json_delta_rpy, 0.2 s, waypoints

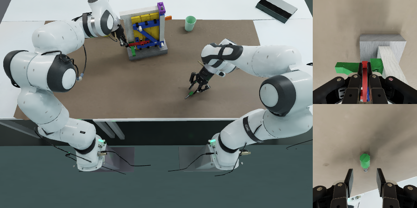R 296 -223 43, -36 45 -82, -78 -62 0, 39. L 566 184 144, 6 -28 -96, 97 22 0, 10. Camera -226 3 1034, 40 0 -92, -1 -100 0

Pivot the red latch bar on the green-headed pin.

{"right": {"position": {"x": 1.1, "y": 0.2, "z": -14.0}, "rotation": {"roll": -0.1, "pitch": 0.2, "yaw": 0.2}}, "left": {"position": {"x": 0.1, "y": 0.2, "z": 0.0}, "grip": 0.00}}
